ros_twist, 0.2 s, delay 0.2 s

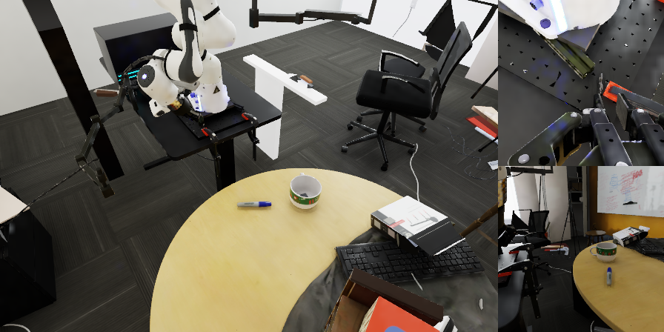R 120 -149 190, -26 52 -82, 89 45 0, 21. Camera 1113 -566 916, -59 42 -69, 58 82 0

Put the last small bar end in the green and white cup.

twist: {linear: {x: -0.020, y: 0.045, z: -0.061}, angular: {x: 0.09, y: 0.02, z: 0.01}}
gripper: {position: 0.018}
